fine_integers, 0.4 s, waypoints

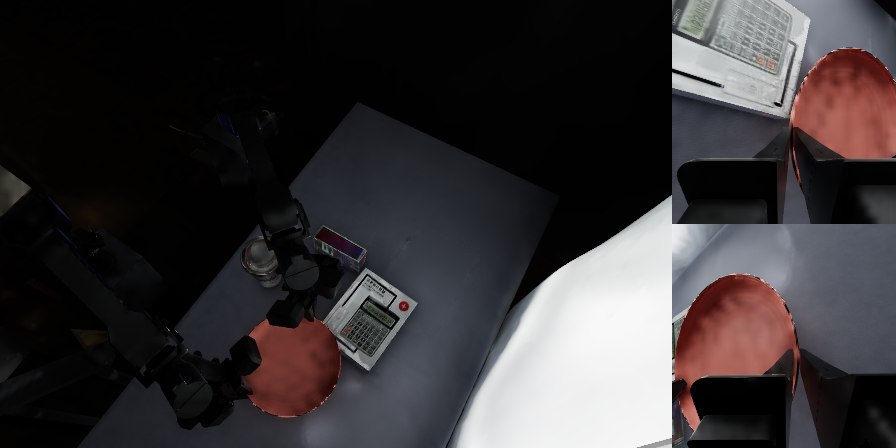R 481 -279 72, 56 21 -80, -29 -86 -43, 4. L 499 -94 73, 45 -30 -84, 15 -90 40, 2. Camera 683 -281 944, -26 39 -88, 83 55 0
48117,-27935,7227,-26330,5875,-7428,381,49857,-9357,7316,26819,3399,6017,220

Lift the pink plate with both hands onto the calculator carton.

53642,-17025,8892,-26375,5288,-7415,0,54737,1526,8769,26799,3825,6205,0
